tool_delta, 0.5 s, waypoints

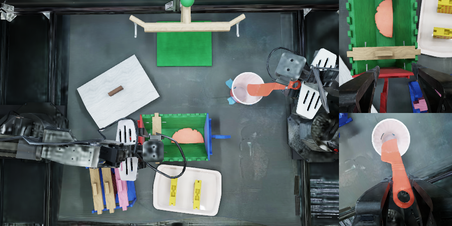R 283 664 112, -25 96 14, 37 -4 93, 21. L -83 746 -46, 44 90 1, 5 -1 -100, 49. Camera 900, -2 100 7, 100 2 0

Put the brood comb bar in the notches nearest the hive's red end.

R487496547500505500479 L453558458503499496501
